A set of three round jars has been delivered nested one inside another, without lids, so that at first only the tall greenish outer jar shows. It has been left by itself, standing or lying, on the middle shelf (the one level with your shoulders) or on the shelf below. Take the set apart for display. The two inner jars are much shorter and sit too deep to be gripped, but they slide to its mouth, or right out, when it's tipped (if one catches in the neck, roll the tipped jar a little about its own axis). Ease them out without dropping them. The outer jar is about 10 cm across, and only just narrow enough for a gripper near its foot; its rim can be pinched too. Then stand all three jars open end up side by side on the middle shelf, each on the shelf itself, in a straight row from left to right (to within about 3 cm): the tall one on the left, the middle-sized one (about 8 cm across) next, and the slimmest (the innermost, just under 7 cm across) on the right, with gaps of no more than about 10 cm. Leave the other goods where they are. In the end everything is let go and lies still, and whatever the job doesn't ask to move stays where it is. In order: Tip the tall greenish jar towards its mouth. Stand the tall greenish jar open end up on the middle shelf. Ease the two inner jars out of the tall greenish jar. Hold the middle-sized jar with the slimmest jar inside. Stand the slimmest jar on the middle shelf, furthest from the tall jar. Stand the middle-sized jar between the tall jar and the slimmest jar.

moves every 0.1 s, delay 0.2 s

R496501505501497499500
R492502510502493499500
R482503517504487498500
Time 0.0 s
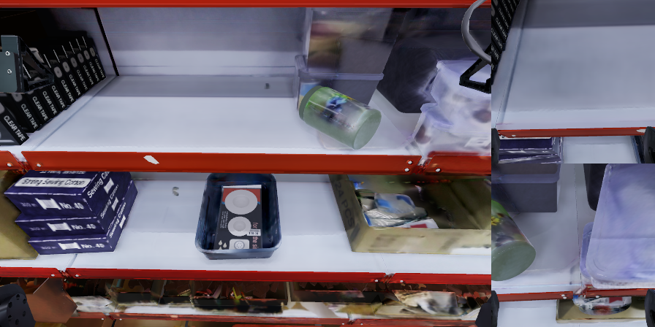C539 R593530342503554584600500497098 L416530342501554584600501499098

R472507521504481497500
R462511517503477496500
R457512511503475495500
R456517505503476495500
R457521502503478495500
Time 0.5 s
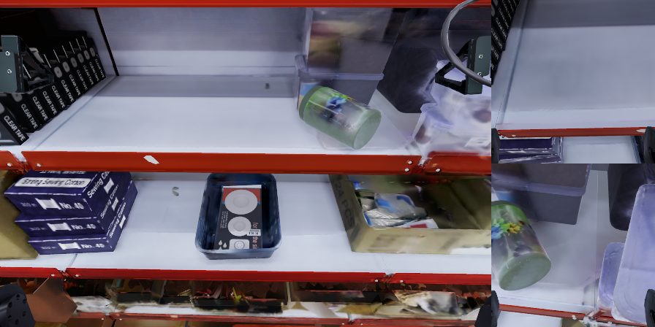C539 R586531349490550586599496514098 L416530342501554584600501499098

R465523499502482496500
R470525500503484497500
R473527503504484497500
R473531503503484497500
R479529509501484498500
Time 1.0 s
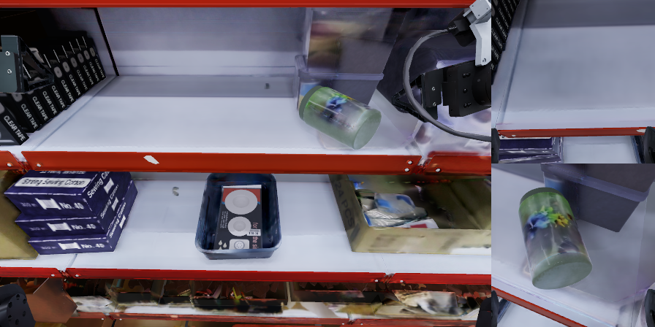C539 R571541352471547583592490538098 L416530342501554584600501499098

R484526515500485498500
R488522516500486498500
R490518512501487499500
R492513508501489499500
R496510507501491499500
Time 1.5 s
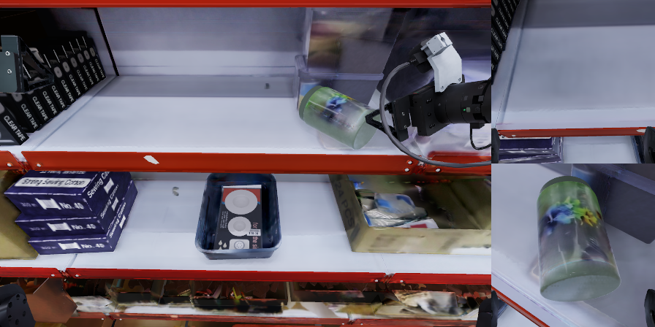C539 R566550357460547579585487551098 L416530342501554584600501499098

R498506507501493500500
R500503507501494500500
R500500508502495500500
R501496509503495500500
R501493510503495500500
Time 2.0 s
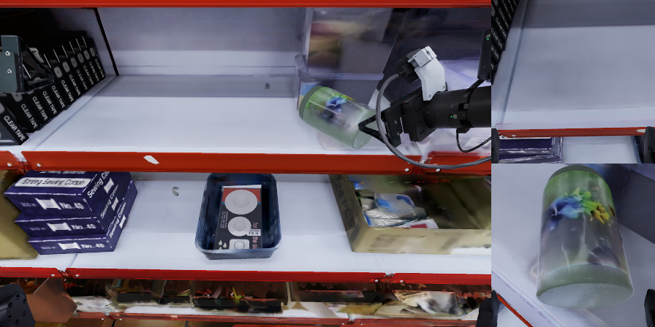C539 R565556360455549574581487558098 L416530342501554584600501499098

R501490510504496500500
R500487508505497500500
R500487505505497500500
R500487505504498500500
R500487505504498501500
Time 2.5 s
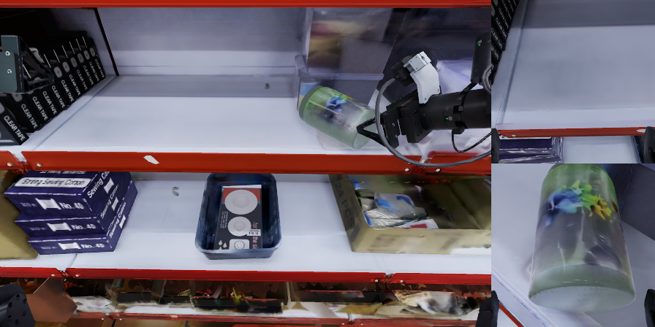C539 R565558362453550572579487560098 L416530342501554584600501499098

R501487505504498501500
R500490503503499501500
R499494501
R499497501
R500498500
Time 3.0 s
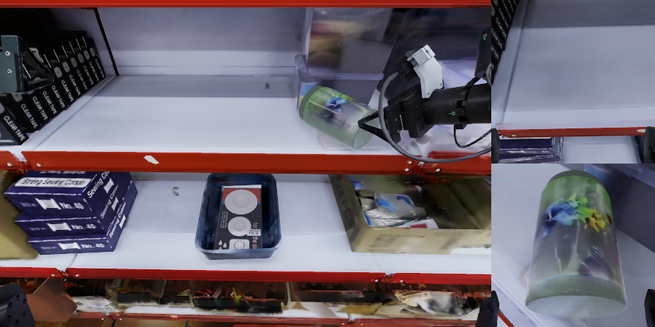C539 R566555363451548573578486561098 L416530342501554584600501499098

hold
hold
hold
R500505504
R498511507
R497523511
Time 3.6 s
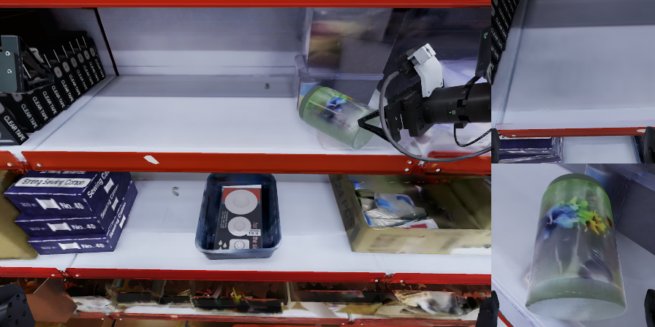C539 R565554364451546574578485561098 L416530342501554584600501499098

R495534513497502501500
R494540509495502501500
R493543503492502501500
R495539501492502501500
R496535501493503501500
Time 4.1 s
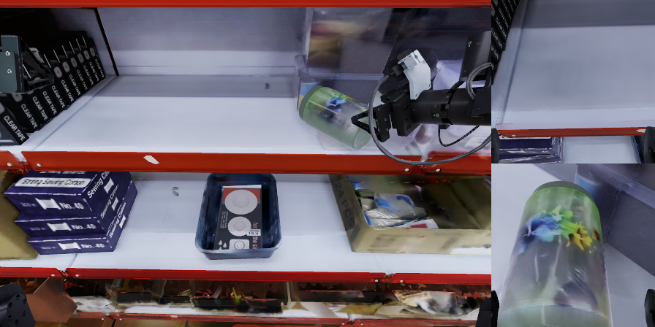C539 R565558371451542576578481560098 L416530342501554584600501499098

R497535499492503500500
R497535497492503500500
R498529495493503500500
R498524494493503500500
R499521493493502500460
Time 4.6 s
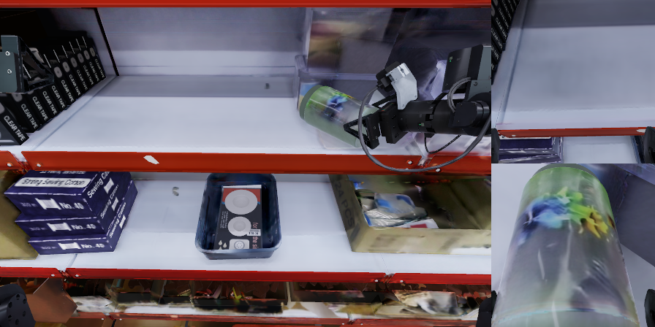C539 R564563374451542576578482560098 L416530342501554584600501499098

R498520493493502500460
R499519493494502500460
R499520493494502500460
R499519493494502500460
R498518493493501500490
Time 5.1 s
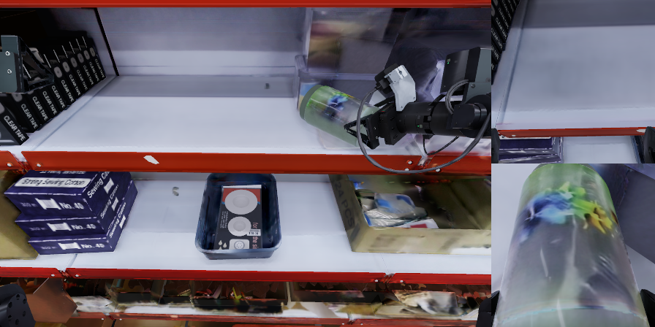C539 R564564374451542577578482560089 L416530342501554584600501499098

R499513491495501502490
R500506490497501503490
R495498487499501506490 L511502500499502497500
R490490485500501509490 L522503499498503494500
R479489484500501513490 L534505498496505490500
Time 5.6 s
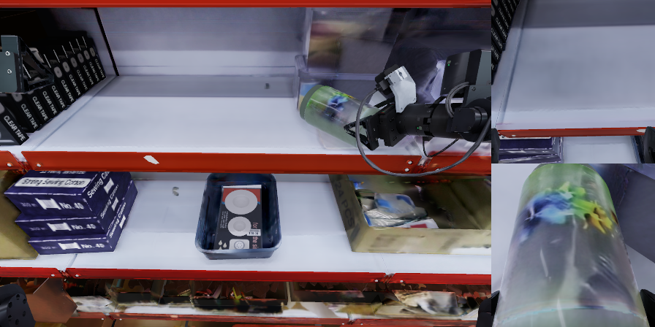C539 R563564372452541578579482559089 L416530343501554584600500498098

R469486485501501516490 L539506497495504488500
R464484487501501518490 L540505496495503487500
R464483487501502519490 L540505496494502486500
R466482489502503519490 L539506496494502486500
R468481490502503519490 L538506497494501486500
